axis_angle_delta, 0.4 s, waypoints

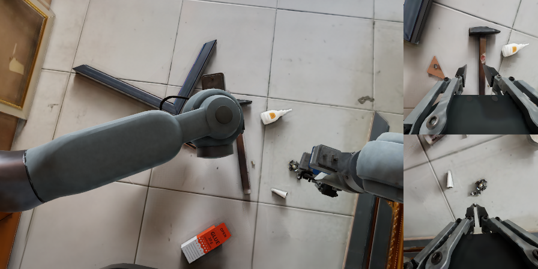R 325 -266 49, 0 0 -100, 98 -18 0, 8. L 417 -27 60, 21 -13 -97, 23 -96 18, 38. Camera 248 0 737, 20 6 -98, 17 -99 -2

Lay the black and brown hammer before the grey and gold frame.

right rotation: 0.40 -0.23 0.89 0.1; gripper: 0.4
left position: 5.1 -1.7 -0.9; rotation: 0.03 0.00 1.00 1.0; gripper: 3.8
